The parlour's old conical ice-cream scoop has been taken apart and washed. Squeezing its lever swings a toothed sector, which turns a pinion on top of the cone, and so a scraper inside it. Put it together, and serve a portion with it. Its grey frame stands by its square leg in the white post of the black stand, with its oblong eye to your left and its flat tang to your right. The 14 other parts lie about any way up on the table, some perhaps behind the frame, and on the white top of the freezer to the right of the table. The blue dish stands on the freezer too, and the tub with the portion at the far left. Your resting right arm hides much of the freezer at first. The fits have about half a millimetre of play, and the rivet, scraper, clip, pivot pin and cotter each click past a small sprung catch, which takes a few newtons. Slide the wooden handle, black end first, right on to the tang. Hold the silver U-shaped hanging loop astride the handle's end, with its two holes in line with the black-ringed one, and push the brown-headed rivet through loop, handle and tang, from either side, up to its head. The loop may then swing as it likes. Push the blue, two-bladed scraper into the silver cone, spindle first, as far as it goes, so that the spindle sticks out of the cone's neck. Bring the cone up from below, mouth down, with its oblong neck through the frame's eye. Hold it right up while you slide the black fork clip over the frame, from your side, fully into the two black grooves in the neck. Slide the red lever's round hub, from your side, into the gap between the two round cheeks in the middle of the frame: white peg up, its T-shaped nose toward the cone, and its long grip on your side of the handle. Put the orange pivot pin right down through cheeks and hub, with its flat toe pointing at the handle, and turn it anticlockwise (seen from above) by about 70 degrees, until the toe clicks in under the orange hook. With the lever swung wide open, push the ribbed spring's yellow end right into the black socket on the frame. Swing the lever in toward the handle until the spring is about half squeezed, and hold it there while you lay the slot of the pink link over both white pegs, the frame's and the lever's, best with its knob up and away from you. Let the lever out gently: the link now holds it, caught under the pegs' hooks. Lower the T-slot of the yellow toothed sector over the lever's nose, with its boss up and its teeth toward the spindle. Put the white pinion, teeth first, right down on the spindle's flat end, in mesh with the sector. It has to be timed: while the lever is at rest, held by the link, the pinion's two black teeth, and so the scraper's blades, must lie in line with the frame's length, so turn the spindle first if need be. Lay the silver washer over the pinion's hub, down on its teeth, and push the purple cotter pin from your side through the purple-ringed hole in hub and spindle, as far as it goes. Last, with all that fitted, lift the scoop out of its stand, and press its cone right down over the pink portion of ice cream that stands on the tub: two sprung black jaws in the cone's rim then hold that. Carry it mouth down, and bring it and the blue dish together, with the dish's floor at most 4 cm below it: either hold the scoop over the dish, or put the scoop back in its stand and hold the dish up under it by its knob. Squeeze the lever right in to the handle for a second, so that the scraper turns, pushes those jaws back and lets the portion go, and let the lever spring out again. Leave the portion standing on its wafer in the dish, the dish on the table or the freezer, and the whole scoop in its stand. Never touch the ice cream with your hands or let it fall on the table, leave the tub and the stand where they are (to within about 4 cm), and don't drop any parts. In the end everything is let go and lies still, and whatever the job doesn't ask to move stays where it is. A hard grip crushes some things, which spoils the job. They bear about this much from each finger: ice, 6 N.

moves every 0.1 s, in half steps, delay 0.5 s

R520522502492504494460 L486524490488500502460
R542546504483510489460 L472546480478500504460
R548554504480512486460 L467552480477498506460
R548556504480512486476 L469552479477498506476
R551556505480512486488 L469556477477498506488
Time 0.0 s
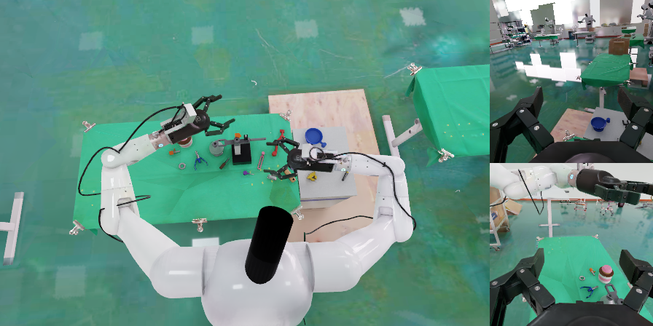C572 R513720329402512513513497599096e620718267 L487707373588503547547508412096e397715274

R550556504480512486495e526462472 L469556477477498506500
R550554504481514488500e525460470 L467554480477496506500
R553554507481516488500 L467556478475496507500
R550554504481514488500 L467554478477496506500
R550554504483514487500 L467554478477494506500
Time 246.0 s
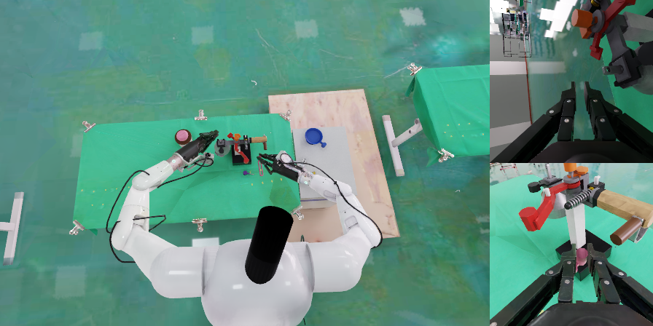C572 R514803360422538550558513580016e603739262 L466787381561540569489590457012e401731259

R470450540505496496490 L507500476484492480500
R472458548506500494490 L507498478484492480500
R470468553503504490490 L509500478484492480500
R469468556505504490490 L510504475485494482500
R473486561506508487490 L511502477485494482500
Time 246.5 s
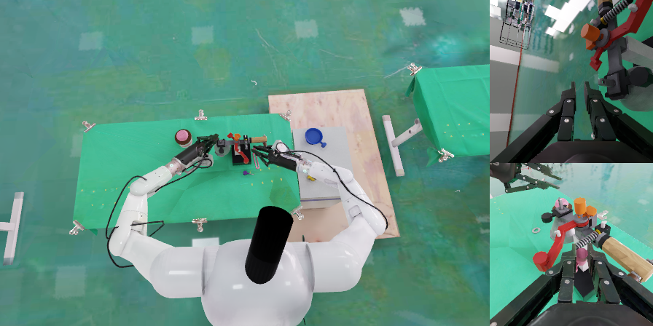C572 R507789366419539545552512584016e605732272 L468786375563537568510583446012e400731255

R474506564505512483490 L516502473482492479500
R476510553505510485490 L515504476483494483500
R485516537504508488490 L518508472481492481500
R493530522499510490490 L524510466477490476500
R494520506499504492490 L534516458474492475500
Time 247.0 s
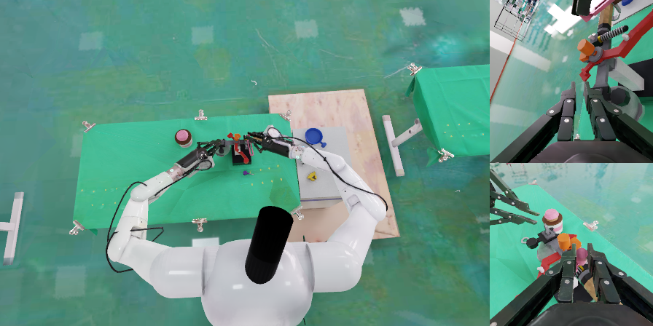C572 R501782380425543549557506582016e603726283 L471786370565535567528571436012e399732250

R494502500502498495490 L535518460474492475500
L537518461474490475500
L539522461474490473500
R497502497 L542520464475490473500
R497502499 L538520470479490476500e509508488
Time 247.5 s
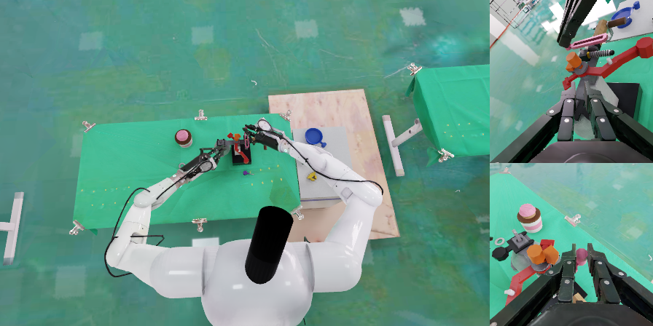C572 R498787389434551556565500576016e600721291 L477788362567535566546550426012e399732245

L528514477484494484500e504504492
L522512484488492485500
L519510489493492486500
L521512486491492486500
L513506493494494489500
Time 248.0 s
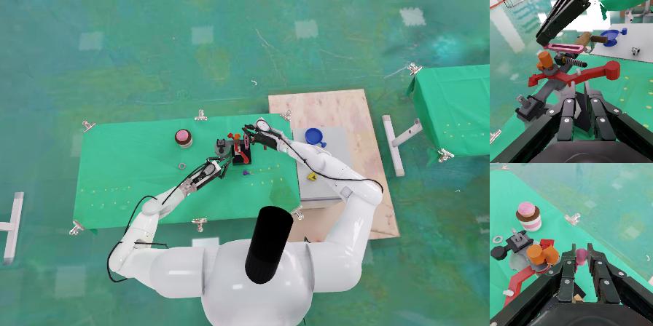C572 R498787389434551556564500576016e600720292 L486793353569534564561521424012e401735240

L511504494494494489500
L509506497498492488500
L510506499502488489500
L514506497504488486500
L510504499502492489500
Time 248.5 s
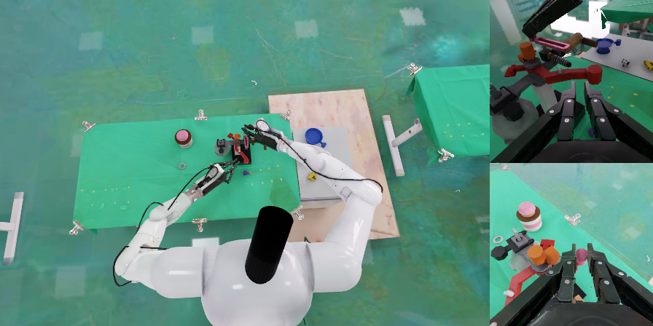C572 R498787389434551556564500576016e600720292 L491796349569531565567507426012e406739236

L503502501501496496500
hold
hold
hold
hold
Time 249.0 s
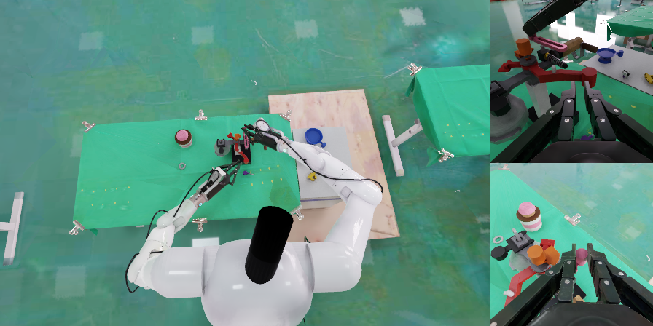C572 R498787389434551556565500576016e600720292 L494798348566524571573500432012e413744232

L510498503
L521498505
L531498504
L530498506
L528498507
L528500507
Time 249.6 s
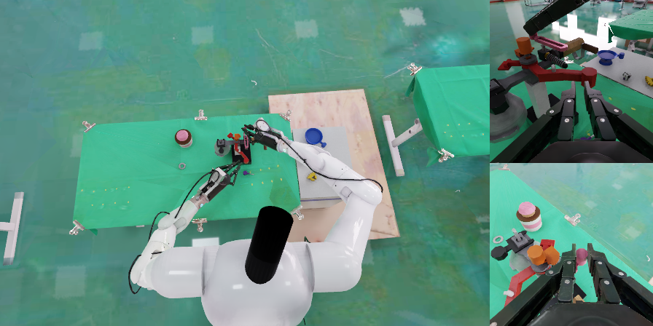C572 R498787389434551556564500576016e600720292 L494797349566523572574501432012e415746231

L529500509
L527498512
L528498513
L526498514
L526500512
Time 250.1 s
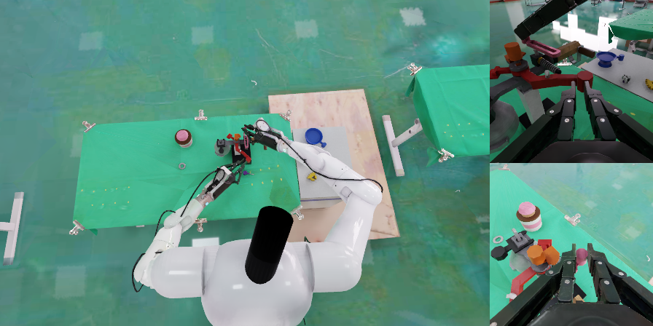C572 R498787389434551556564500576016e600720292 L501797351566523572574501432012e418747232

L524502513
L525500517
L526498519
L517498511
L513500508
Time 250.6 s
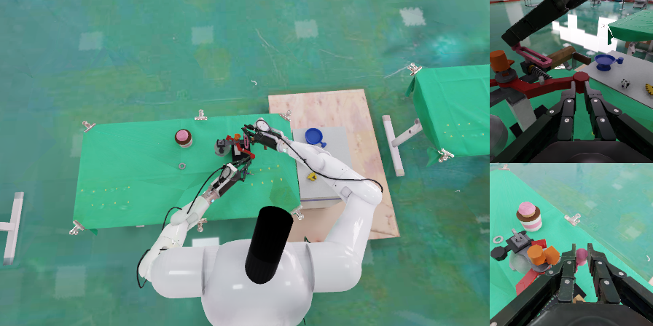C572 R498787389434551556564500576016e600720292 L507797354566523572574501432012e420749235

L516500509
L517498511
L513498506
L513498506
L515498507
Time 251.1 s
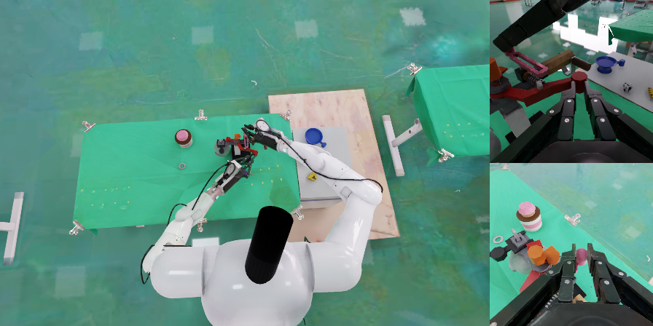C572 R498787389434551556564500576016e600720292 L510797358565523572574501433012e423750239

L516498509
L515498507
L511498502
L510498499
L509498497
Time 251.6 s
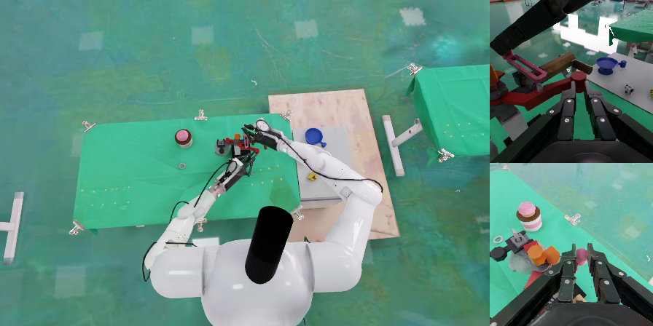C572 R498787389434551556564500576016e600720292 L512797360565524572574501433012e424750241

L509500497
L508500497
L508498497
L508498497
L506498498
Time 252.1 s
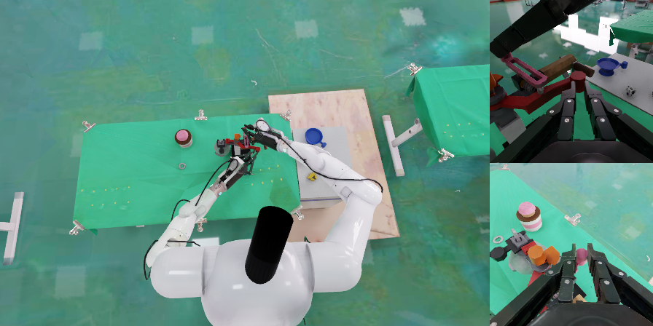C572 R498787389434551556564500576016e600720292 L513797362565524572574501433012e425751242

L504498499
hold
hold
hold
hold
hold
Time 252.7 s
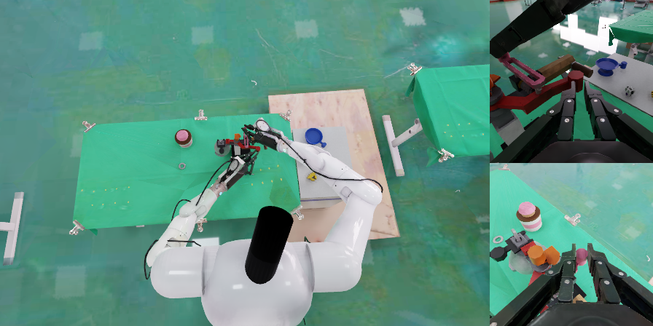C572 R498787389434551556564500576016e599720292 L514797362566524572574501432012e425751243

R500504500
R500510500500498500490
R500512500500496500490
R499510498
R497506499
R497506499
R499504498
R499504498
R500504500
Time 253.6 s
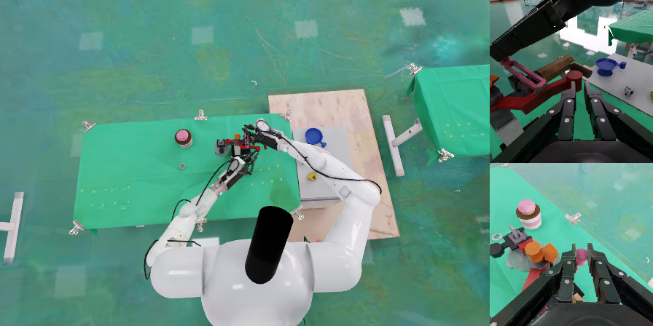C572 R498788389433551555563499578016e599721291 L514797361566524572574501432012e425751243

R500504500
R500506500
R500508500
R499510498
R499510498
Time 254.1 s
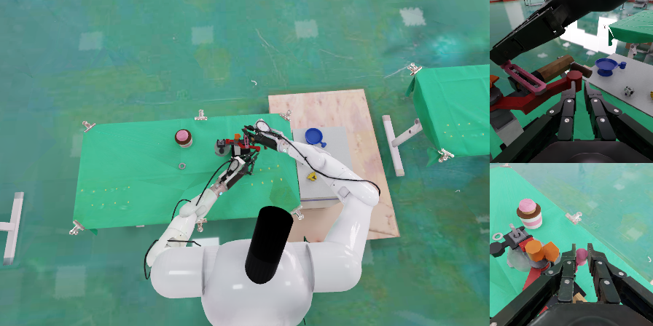C572 R498790389433551555563499578016e598722291 L514797361566524572574501432012e425751243

R500506500
hold
hold
hold
hold
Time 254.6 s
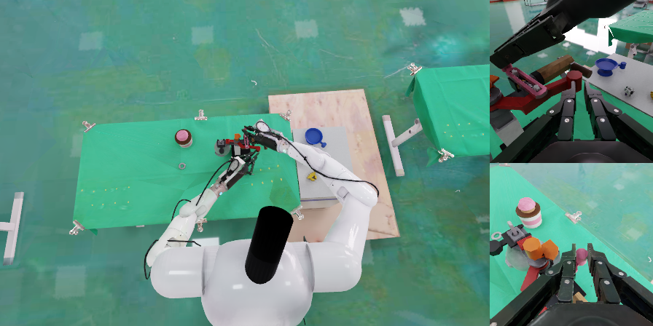C572 R498791389433551555563499578016e597723291 L514797361566523572574501432012e425751243

R499502498497500499514
R499502498497500499510
R499502498501498497508
hold
hold
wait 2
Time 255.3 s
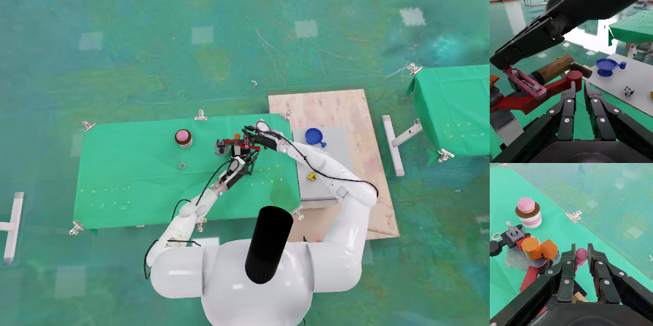C572 R498792389434551554563500577024e597724291 L514797361566523572574501432012e425751243

hold
hold
hold
hold
R507494495 L498500494
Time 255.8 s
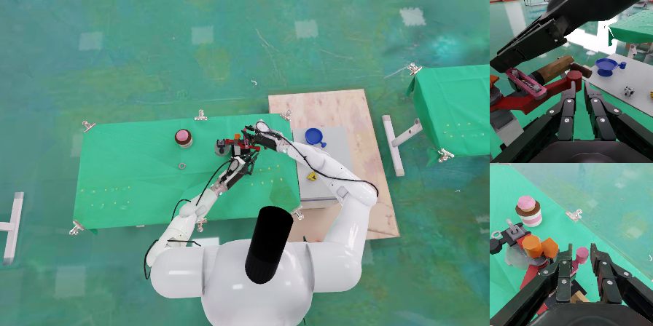C572 R498792389434551554563500578024e597723291 L514797361566523572574501432012e425751242

R514490491 L497500491
R527484486 L492502488
R532482482 L490502489
R526488489 L493502492
R516496498 L491502493
R507500502 L488502491
L484502491
L482502491
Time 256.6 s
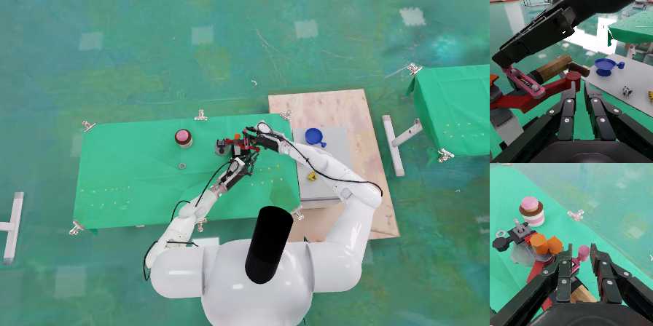C572 R500789385433551554563500578024e600722290 L513797359566523571573500432012e424751241

L482502491
L480504492
L481504494
L481504494
L486504496
